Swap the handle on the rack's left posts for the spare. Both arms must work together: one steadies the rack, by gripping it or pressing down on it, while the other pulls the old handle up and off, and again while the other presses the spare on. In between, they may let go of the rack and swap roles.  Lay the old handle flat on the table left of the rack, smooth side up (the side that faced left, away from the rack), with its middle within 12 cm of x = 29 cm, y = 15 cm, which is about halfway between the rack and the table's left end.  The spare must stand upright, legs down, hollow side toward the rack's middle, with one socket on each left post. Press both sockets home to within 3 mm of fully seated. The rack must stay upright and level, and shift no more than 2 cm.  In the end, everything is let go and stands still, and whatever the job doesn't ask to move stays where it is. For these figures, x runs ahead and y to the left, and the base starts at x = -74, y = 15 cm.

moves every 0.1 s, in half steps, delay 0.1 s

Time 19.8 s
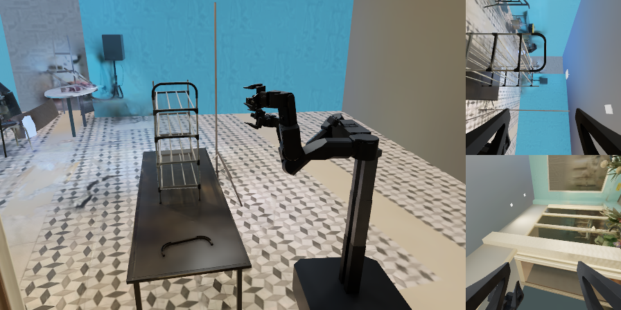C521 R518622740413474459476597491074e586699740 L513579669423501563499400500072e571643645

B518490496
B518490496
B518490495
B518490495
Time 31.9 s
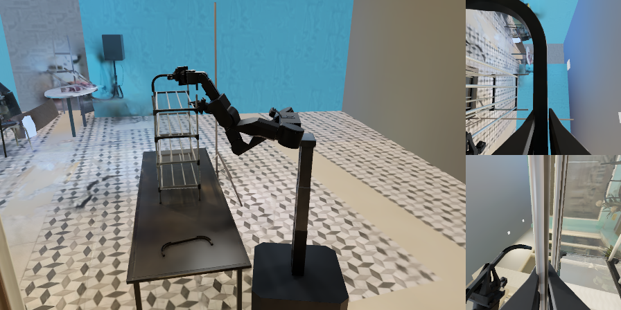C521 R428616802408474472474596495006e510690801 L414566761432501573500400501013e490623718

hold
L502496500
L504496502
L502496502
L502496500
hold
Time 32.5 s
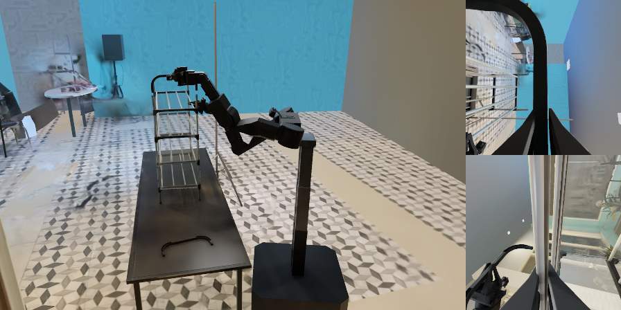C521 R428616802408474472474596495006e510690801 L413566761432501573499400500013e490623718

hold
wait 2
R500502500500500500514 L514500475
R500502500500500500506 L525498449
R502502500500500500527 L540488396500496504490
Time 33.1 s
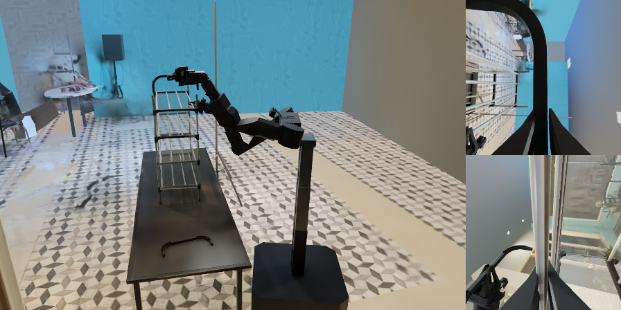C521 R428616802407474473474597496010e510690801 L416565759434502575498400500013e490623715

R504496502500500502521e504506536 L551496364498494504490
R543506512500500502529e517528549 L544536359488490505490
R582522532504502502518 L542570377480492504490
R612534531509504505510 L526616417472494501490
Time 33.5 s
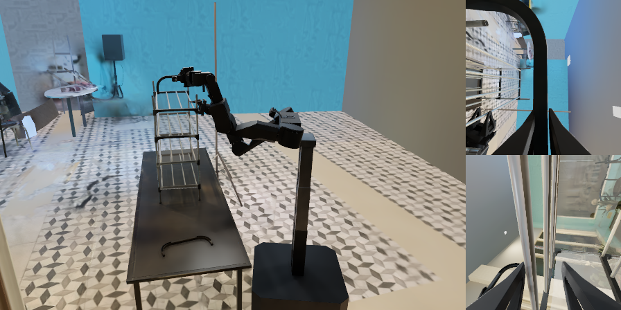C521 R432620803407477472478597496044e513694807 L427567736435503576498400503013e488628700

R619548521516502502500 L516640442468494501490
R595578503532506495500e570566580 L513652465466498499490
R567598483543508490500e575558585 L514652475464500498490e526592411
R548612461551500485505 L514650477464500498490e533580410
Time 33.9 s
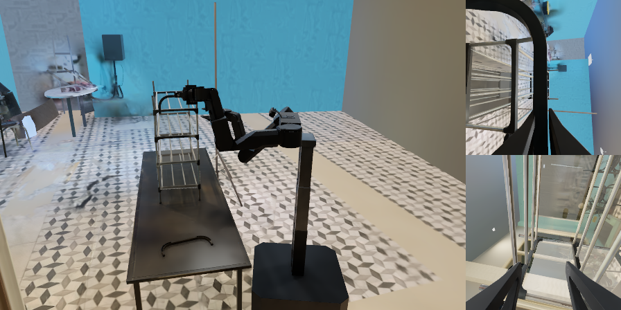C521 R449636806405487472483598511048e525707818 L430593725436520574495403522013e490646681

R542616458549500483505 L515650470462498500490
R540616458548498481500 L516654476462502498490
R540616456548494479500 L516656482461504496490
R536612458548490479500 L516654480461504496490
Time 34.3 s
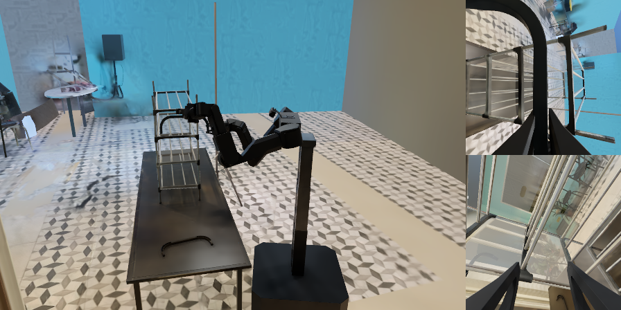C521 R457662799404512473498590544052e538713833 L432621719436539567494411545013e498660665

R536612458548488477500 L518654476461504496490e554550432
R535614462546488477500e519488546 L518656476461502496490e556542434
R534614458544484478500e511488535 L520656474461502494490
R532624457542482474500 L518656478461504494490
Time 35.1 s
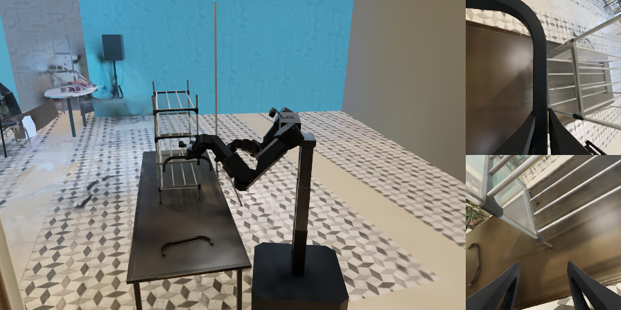C521 R471712783423560478507543590052e544708849 L435679707442570541493445583013e515677647

R521628468542476476500e481496486 L522658476463504492490
R518608478532484479500 L520658476463504492490
R512582481525486484500 L519666466463500490490
R495530488512494495500 L521668464465500489490
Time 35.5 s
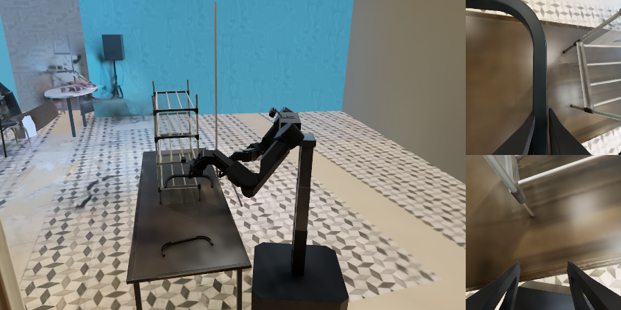C521 R478735779437577485498518598052e541707848 L438706703444579524495467594013e521682645

R485500491 L521666466465502489490
R485488489 L523666468467502489490
R485488489 L521666472469500489490e513556533
R487488489 L521664488477500490490e514566543
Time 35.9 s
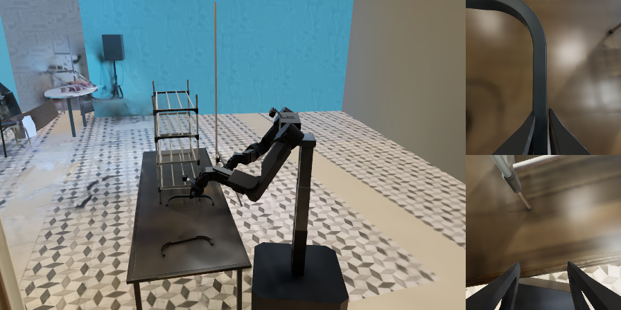C521 R478739779439578487497514599052e540707847 L439734694446584504495491599013e523688647

R487488491 L523662506487502489490
R489490493 L520642502491500491490
R496498498 L516622496495498492490
L516588500497500494490
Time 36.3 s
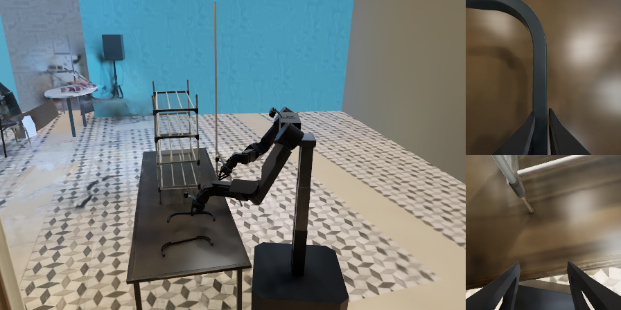C521 R477737778438578487497514599052e539706847 L440759693448585498495500600013e525697654

L519562506499500494490
L515536509
L513524513
L514520517
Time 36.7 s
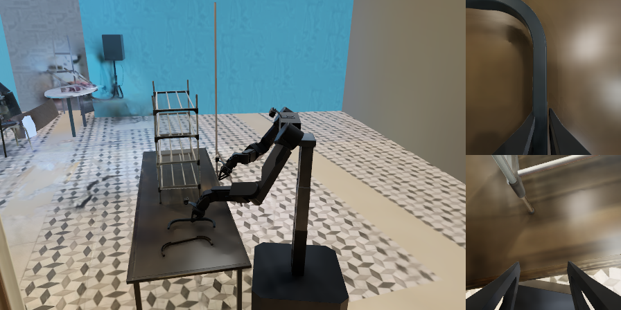C521 R477737777438578487497514599052e539706846 L440767691449586496495501600013e525699656

L514520517
L514518517
L514518517
L513516513
L509510507
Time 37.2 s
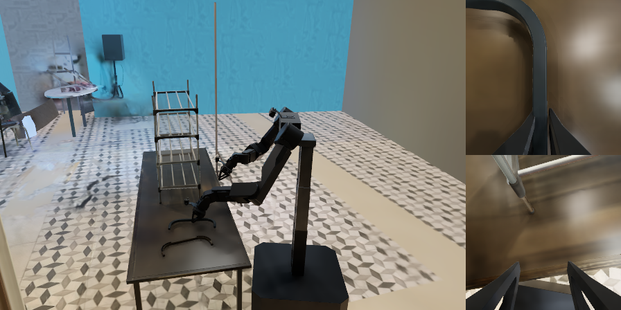C521 R477737777438578487497514599052e539706846 L441768693450586497496501600013e525700657

L502504502
hold
hold
L500502502500500500528
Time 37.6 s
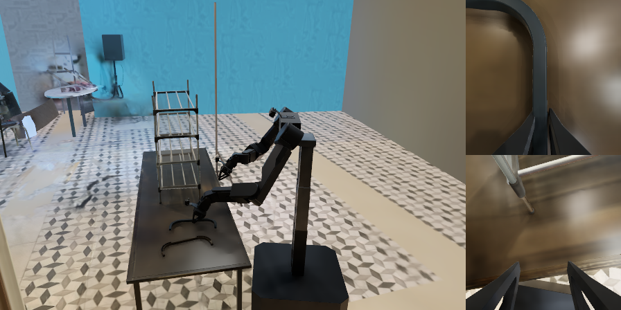C521 R477737777438578487497514599052e539706846 L442769693450587497496501600013e526701657

L500500500500500500528
L500500500500500500523
L500500500500500500505
hold
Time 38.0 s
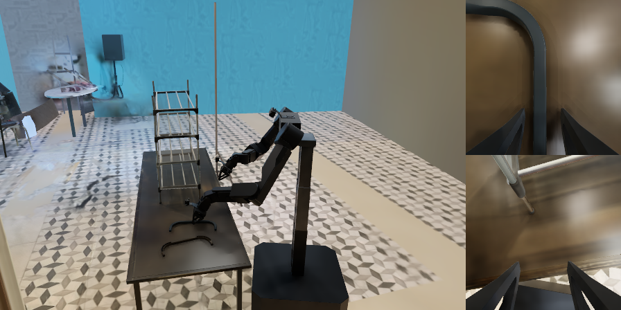C521 R477737777438578487497514599052e539706846 L442769693450587497496501600039e526701657

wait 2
L500472500
L500446500
L494394499501506510500
L492358479500508516500
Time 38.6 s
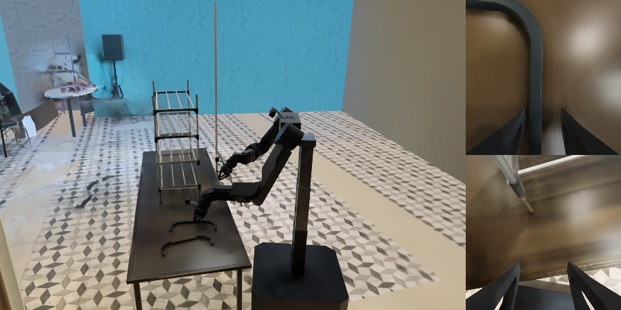C521 R477737777438578487497514599052e539706846 L444766695453588498495499600039e526699655

L492340455499516528506
L495340444500522538505
L509352433500524538507
L523372431501524532505e582442412
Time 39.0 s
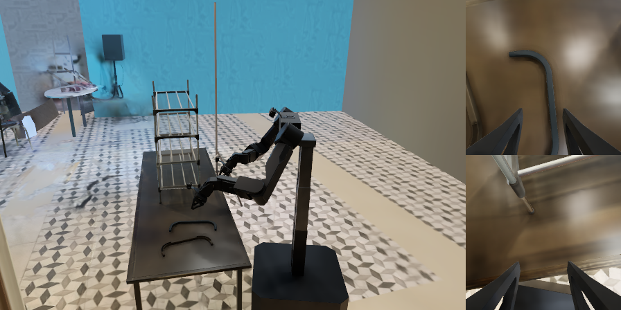C521 R477737778438578487497514599052e539706846 L443738686438578504506499600045e532689640

L525404445500518524505e570456435
L518424458500512520500
L512456483499508512500
L509480491
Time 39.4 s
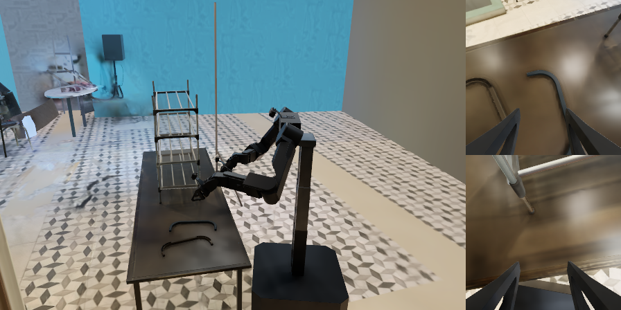C521 R477737777438578487497514599052e539706846 L446721676428568512517500599050e544680628

L506494503
L504494504
L504494504
L504496500
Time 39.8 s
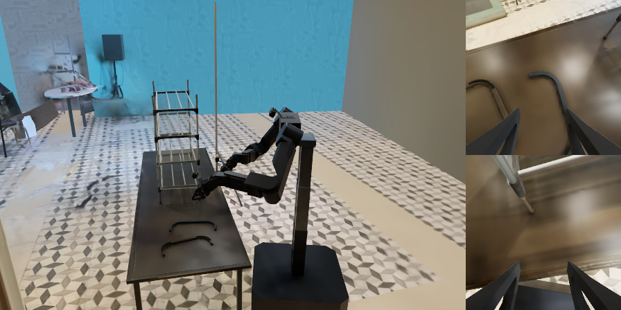C521 R477737777438578487497514599052e539706846 L446720676427567513518500598050e545679627

L502498498
L500498496
hold
hold
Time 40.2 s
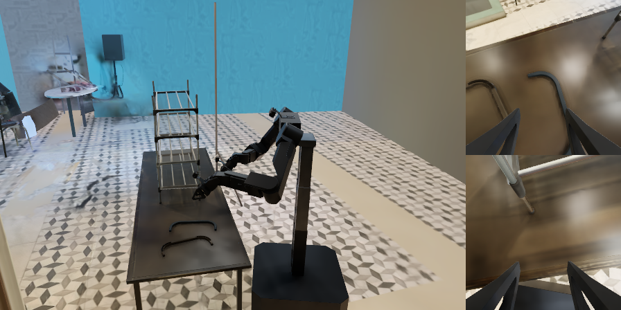C521 R477737777438578487497514599052e538706846 L447720676427567513518501598050e545679627

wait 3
B503504503
B505508506
B506513509
B507517510
B507519511
B507520511
B507520511
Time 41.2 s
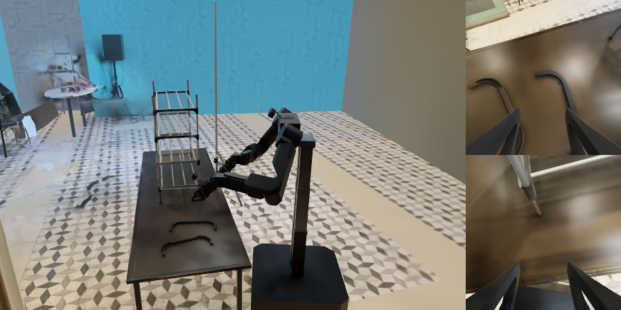C521 R474737772439578486495514599052e535706842 L446720670427567512516501599050e545679623

B508520511
B508519511
B508519511
B507519511
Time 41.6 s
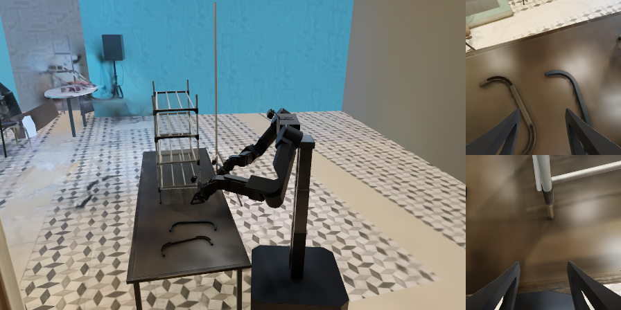C521 R472737764439578484493514599052e531706835 L446720662427567510514501599050e546679617

B507519511
B507520511
B507520511
B507520511
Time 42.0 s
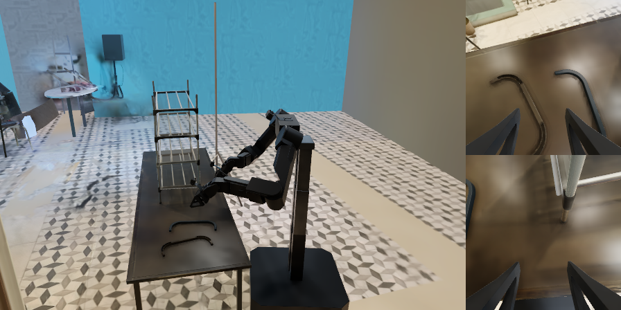C521 R470737758439578483491514599052e528706830 L446720655426567509512501599050e547679611

B507520511
B507520511
B508519511
B508519511
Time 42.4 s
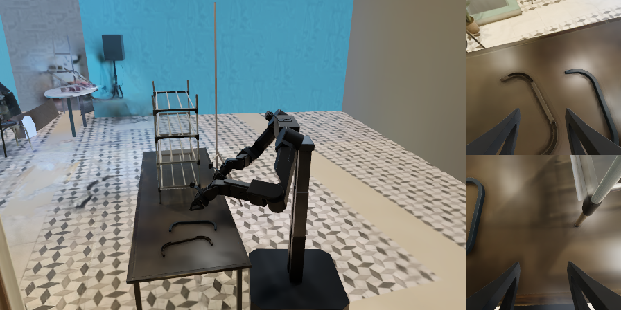C521 R467737749440578482489514598052e524706823 L446720645426567507510501600050e548679605

B508519511
B507519511
B507520511
B507520511
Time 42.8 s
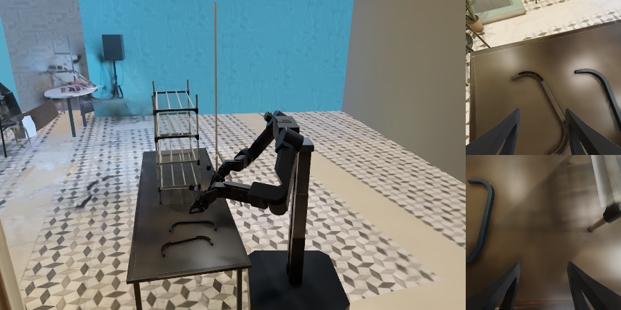C521 R465737742440578480487514598052e520706817 L446720638426567505508501600050e549679600

B507520511
B508520511
B508520511
B508519510
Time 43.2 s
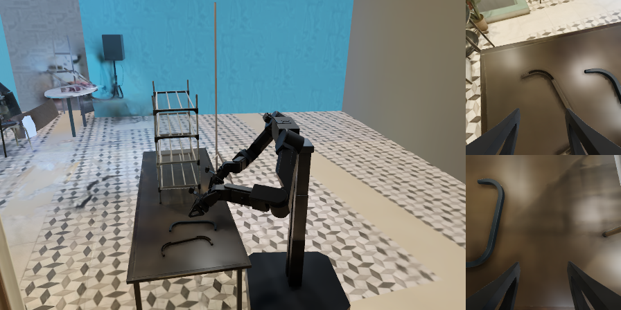C521 R463737733441578479484514598052e516706810 L447720629426567504505501600050e551679593

B507519510
B507519511
B507519511
B507520511
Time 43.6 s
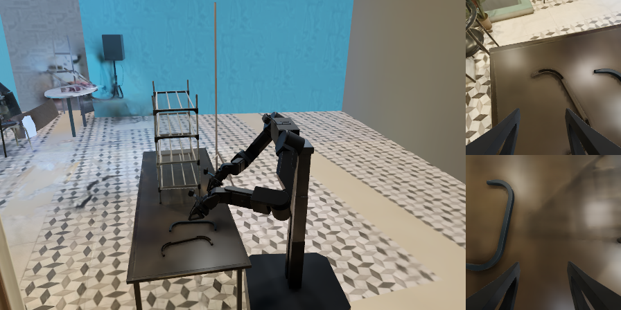C521 R462737726441578478482514597052e513706803 L447720621426567502503501600050e552679587

B508520511
B508520511
B508520511
B508520511
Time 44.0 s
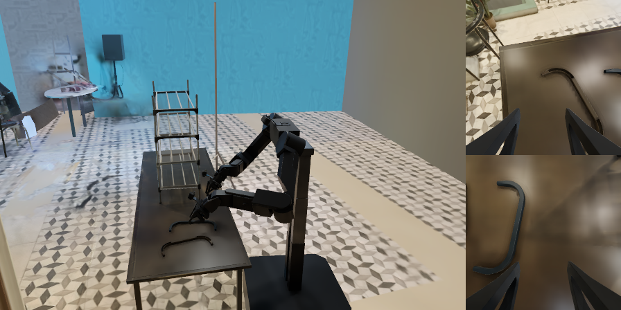C521 R460737718442578476480514597052e510706797 L448720613426567500501501600050e553679581

B507519511
B507519511
B507519511
B508519511
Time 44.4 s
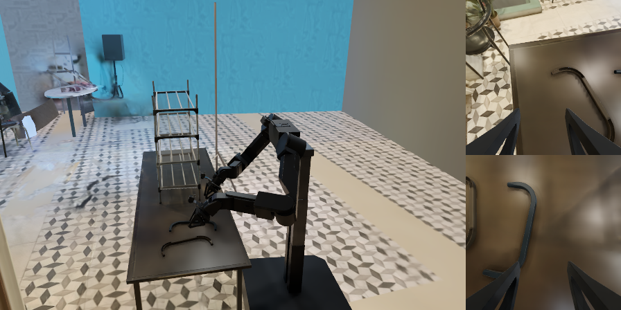C521 R459737710442578475478514596052e507706790 L449720605426567499499501600050e555679576

B508520511
B508520511
B508520511
B507520511
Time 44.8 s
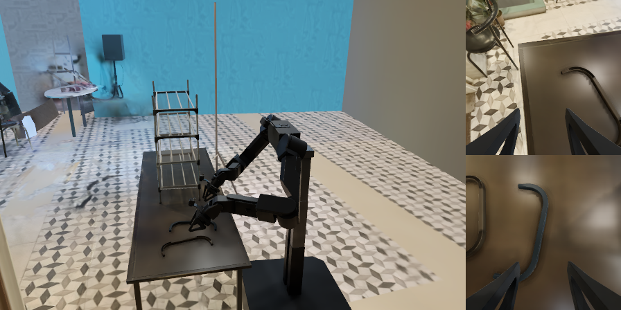C521 R458737702443578474476514596052e504706783 L450720597426567497497501600050e557679570

B507519511
B507519511
B508519511
B508519511
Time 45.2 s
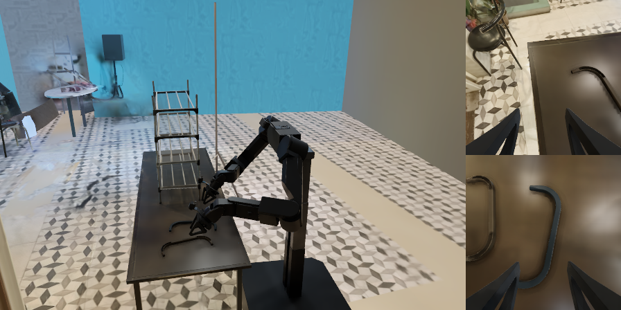C521 R457737694443578473474514595052e501706776 L452720589426567496495501600050e559679564

B508519511
B508520511
B508520511
B508520511
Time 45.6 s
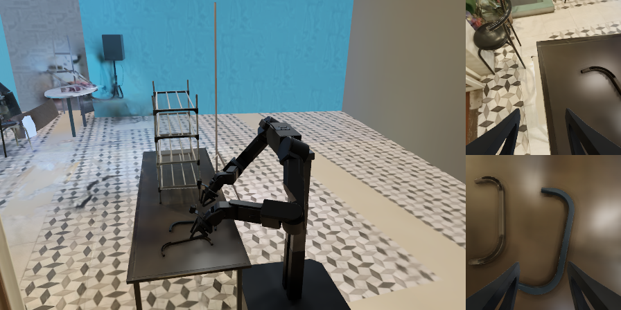C521 R456737686444578471472514595052e499706769 L453720581426567494492501600050e561679559

B508520511
B507519511
B507519511
B507519510
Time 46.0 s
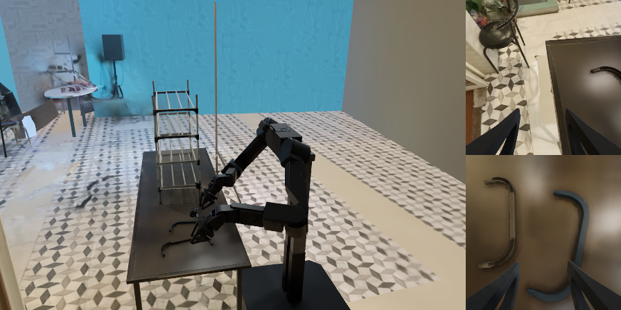C521 R455737678445578470470514594052e496706762 L455720573426567492490501600050e563679553

B508519511
B508519511
B508519511
B508519511
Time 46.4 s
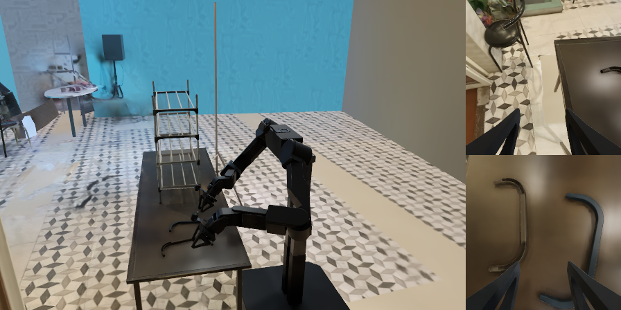C521 R455737671445578469468514593052e494706755 L457720565426567491488501599050e565679547

B508520511
B508520511
B508520511
B508519511
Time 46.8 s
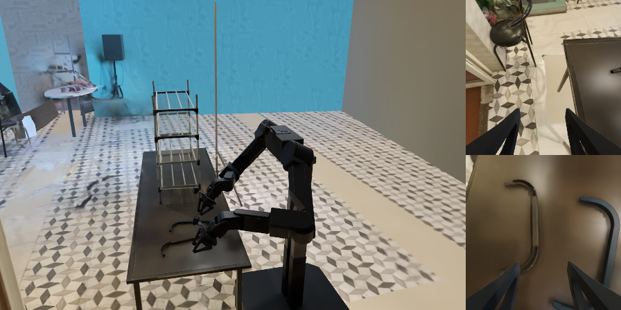C521 R455737663446578468465514593052e492706748 L459720557427567489486501599050e567679542

B508519511
B507519511
B507519511
B507519511
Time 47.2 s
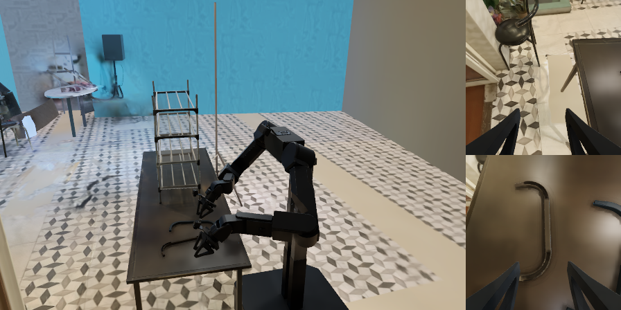C521 R455737655447578467463514592052e490706741 L461720549427567487484501599050e570679536

B508519511
B508519511
B508519511
B508520510
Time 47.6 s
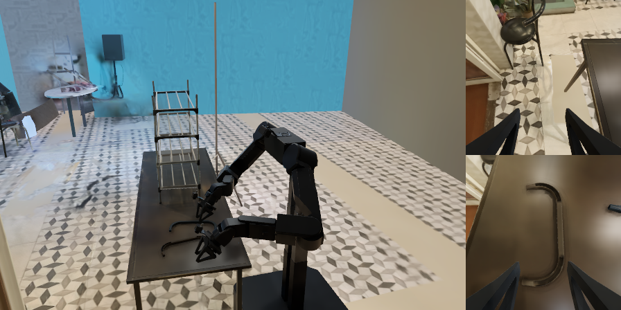C521 R455737647447578465461514591052e488706734 L463720541427567486482501598050e573679531

B506515507
B505510504
B503506502
hold
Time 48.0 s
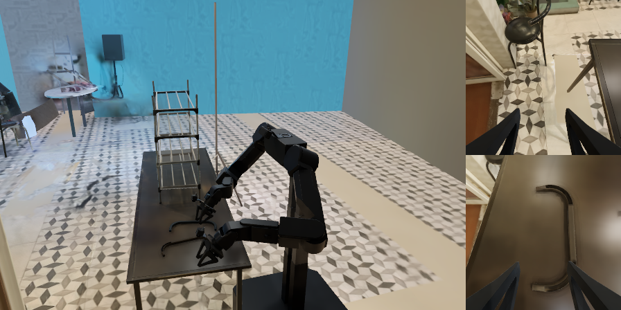C521 R455737641448578465460514591052e487706728 L465720535427567485480501598050e574679527

hold
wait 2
R489506501507498490500
R480512505512498481500
R453514509519500472500
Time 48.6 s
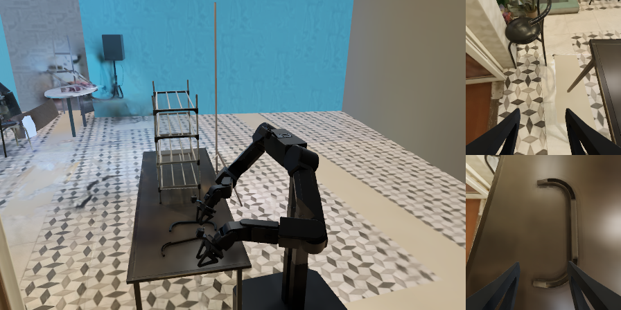C521 R455739640453582466460514590052e485705727 L465720535427567485480501598050e574679526

R450526514526500460500
R433524516528504460500
R433524516529504458500
R437528517529504458500
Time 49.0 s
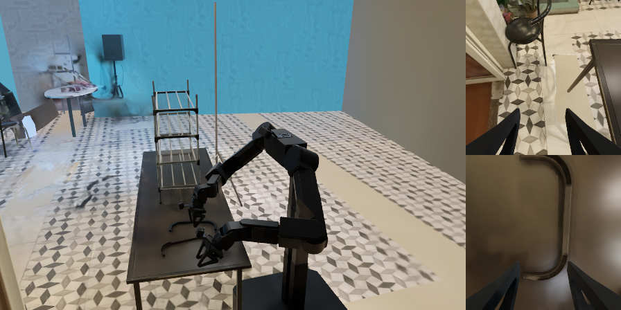C521 R449743642477595479460511591052e476696723 L465720535427567485480501598050e574679526

R438532519531504459500
R439536522533504458500e454428424
R441538522534504456500e457426404
R440526528532504470500
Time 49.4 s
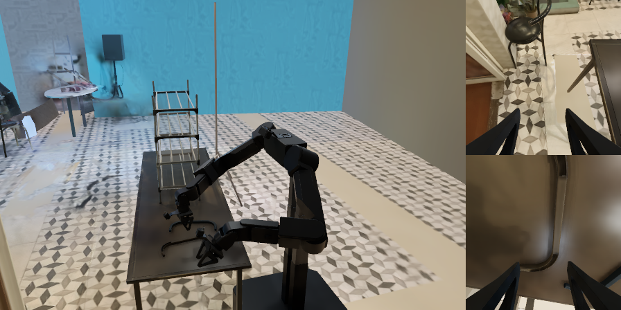C521 R439748643515599500460506592052e467684709 L465720535427567485480501598050e574679526

R453524524523510478500
R480522519512506487500
R489516517509504497500
R495504511
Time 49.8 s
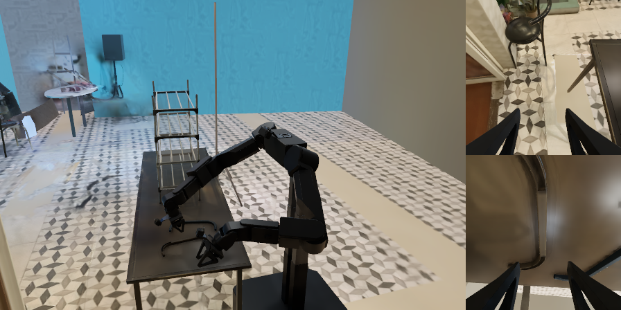C521 R432751646529595511463500593052e464676696 L465720535427567485480501598050e574679526

R498502506
hold
hold
hold
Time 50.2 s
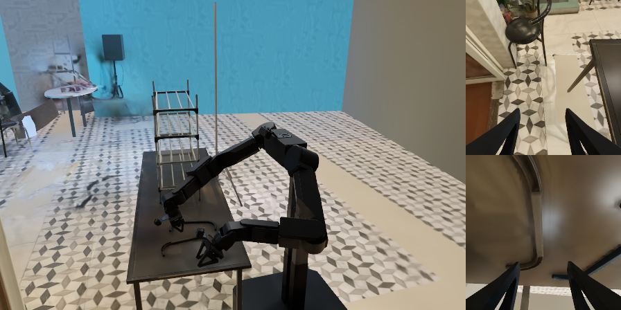C521 R431751647529595512463500593052e464676696 L465720535427567485480501598050e574679526

hold
hold
R506516500
R511534499
R523562500500502500490
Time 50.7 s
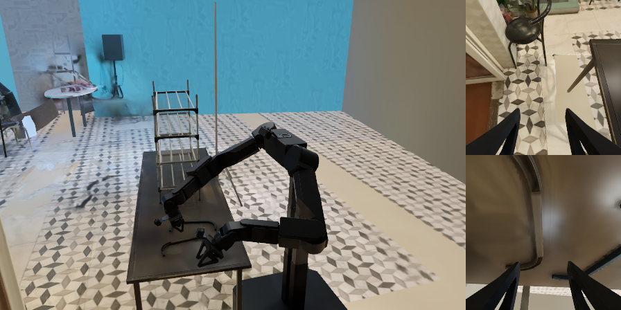C521 R431752646528595512463499593052e464676695 L465720535427567485480501598050e574679526

R537586503501502498490e517532478
R538580507502502494493e515526477
R516554515509498498500
R506534508
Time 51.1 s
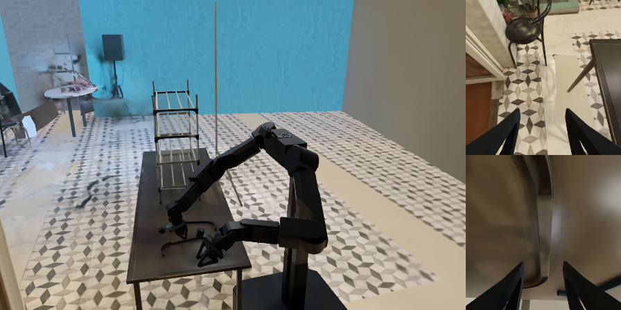C521 R436764646529595512463500593043e466680692 L465720535427567485480501598050e574679526

R507530506
R510530507
R512530508
R511522505
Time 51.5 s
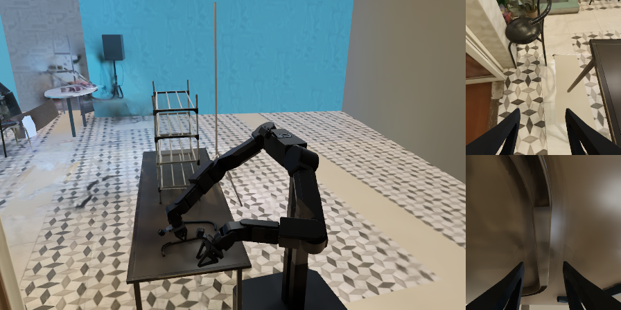C521 R435767646528595512463499593043e467681690 L465720535427567485480501598050e574679526

R510514503e499500496
R510512503e499498498
R502508507
hold
